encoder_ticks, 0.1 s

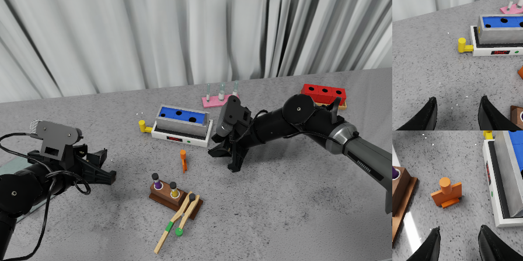R joints 13 100 -77 49 52 -79, 377 -48 101, 26 69 -68, 93 -37 -2, 31. L joints -3 70 -57 -31 36 37, 351 218 164, 75 -32 -57, -39 -92 0, 37. Camera 8 50 657, 60 -8 -80, -14 -99 0
2199,3188,1172,2608,2636,1145,31,2011,2841,1405,1693,2461,2468,37

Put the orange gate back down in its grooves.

2243,3184,1166,2547,2611,1235,32,2011,2841,1405,1693,2461,2468,37
